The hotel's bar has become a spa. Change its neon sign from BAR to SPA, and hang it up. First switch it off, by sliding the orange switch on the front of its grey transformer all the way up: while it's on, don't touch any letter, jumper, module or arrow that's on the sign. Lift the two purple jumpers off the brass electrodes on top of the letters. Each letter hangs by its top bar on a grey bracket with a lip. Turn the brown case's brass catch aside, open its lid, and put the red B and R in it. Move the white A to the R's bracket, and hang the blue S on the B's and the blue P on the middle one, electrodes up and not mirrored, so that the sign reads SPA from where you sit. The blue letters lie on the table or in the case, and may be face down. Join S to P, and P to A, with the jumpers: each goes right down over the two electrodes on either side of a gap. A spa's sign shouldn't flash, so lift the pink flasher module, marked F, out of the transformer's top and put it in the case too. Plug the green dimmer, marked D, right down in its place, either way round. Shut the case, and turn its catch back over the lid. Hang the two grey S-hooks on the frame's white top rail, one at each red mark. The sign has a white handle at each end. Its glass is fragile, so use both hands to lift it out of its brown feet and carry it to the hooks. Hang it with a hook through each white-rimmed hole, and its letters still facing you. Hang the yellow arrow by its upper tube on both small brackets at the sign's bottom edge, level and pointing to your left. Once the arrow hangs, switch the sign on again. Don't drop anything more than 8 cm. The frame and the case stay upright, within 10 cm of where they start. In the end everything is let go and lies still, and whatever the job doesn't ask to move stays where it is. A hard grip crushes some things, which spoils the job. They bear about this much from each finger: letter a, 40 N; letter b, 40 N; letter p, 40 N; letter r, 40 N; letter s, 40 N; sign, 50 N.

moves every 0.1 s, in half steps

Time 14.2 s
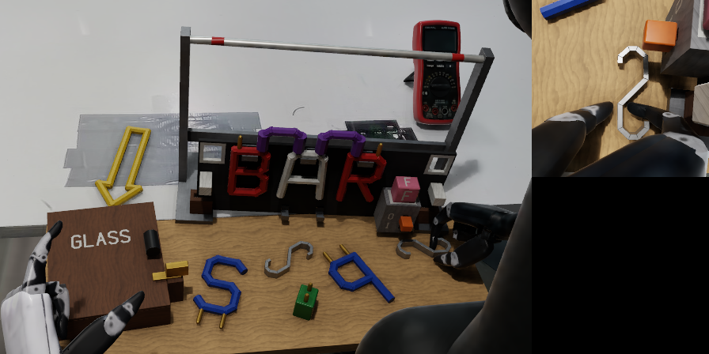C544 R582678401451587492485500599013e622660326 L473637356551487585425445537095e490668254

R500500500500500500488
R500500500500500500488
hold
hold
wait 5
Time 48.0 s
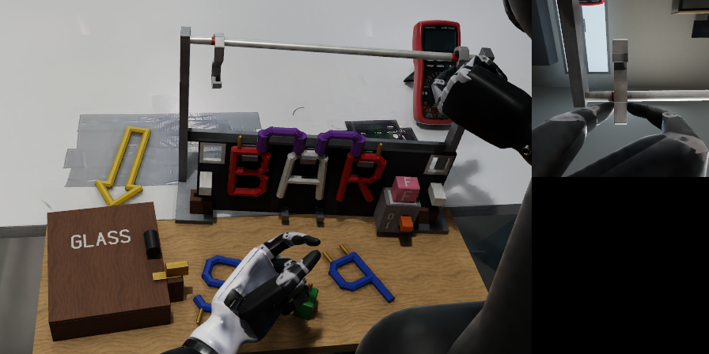C544 R577614426496501600400497496012e651624347 L531635365576436509508522597015e466667282

R499496510
R496500512
R494500515
R493500509
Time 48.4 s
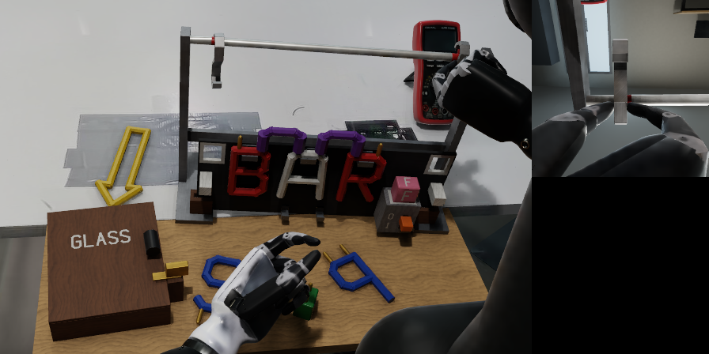C544 R577614429497501600400497497012e650624348 L531635365576436509508522597015e466667282

R493504503
R496512499e502496500
R496518499e502498500
R498514500
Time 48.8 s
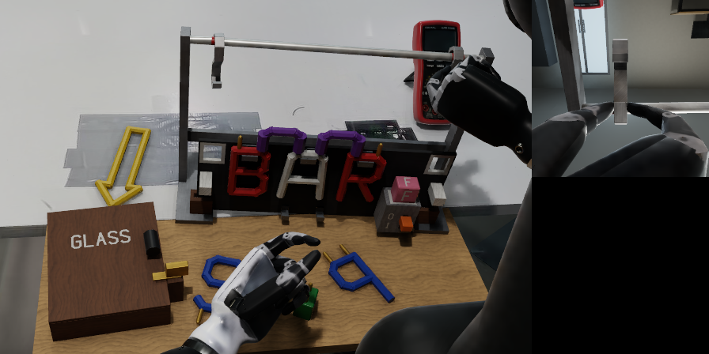C544 R576616429496501600400497496012e650624348 L531635365576436509508522597015e466667282

R500510500
R500514500
R500516500
R498514500
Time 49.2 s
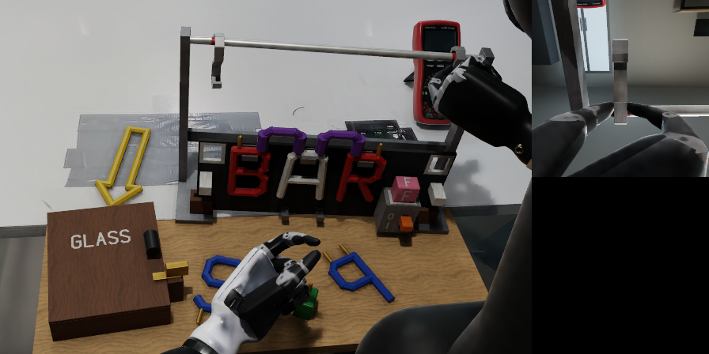C544 R577617430497500600400497497012e650624348 L531635365576436509508522597015e466667282

R496508497
R496504497
R496504497
R496504497
R496504497
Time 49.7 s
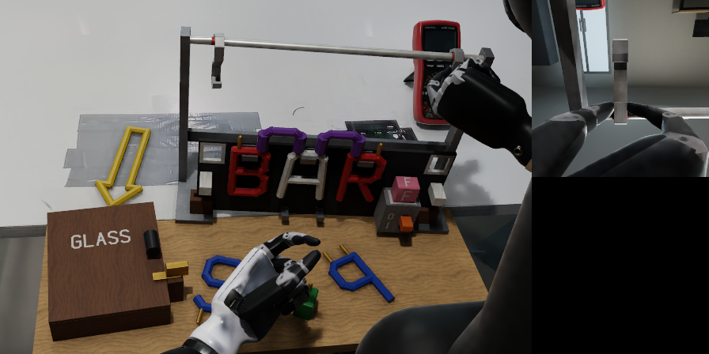C544 R577618430496501600400497496012e650624348 L531635365576436509508522597015e466667282

hold
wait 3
R500502500498498500523
R500500500498498500523
R502500500500500500514
